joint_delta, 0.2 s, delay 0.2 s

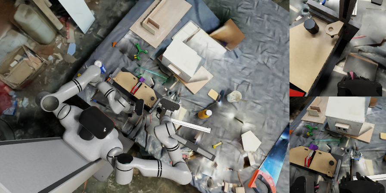R joints 41 61 -95 -116 -98 -95 220, 346 -215 191, 34 18 -93, 31 -95 -7, 26. L joints -78 -114 138 87 120 84 -217, 228 -59 13, 8 -12 -99, -87 -50 -1, 11. Camera 179 -200 1321, 14 11 -98, 63 -78 0

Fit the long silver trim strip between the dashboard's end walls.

R500500500500500500500501 L495506493511494510494514
